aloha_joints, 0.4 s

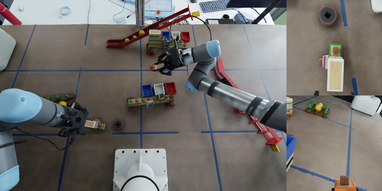R joints 43 -46 43 14 128 -13, 561 -91 90, 6 81 -58, 94 15 31, 32. L joints -21 -95 -127 -92 -104 26, 256 286 123, -1 0 -100, -98 21 1, 52. Camera 184 -5 699, 32 -2 -95, -3 -100 1
[-0.371, -1.654, -2.213, -1.613, -1.823, 0.457, 0.60, 0.743, -0.796, 0.759, 0.240, 2.226, -0.218, 0.36]

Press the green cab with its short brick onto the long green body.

[-0.367, -1.641, -2.191, -1.648, -1.820, 0.437, 0.59, 0.743, -0.796, 0.759, 0.240, 2.226, -0.218, 0.00]
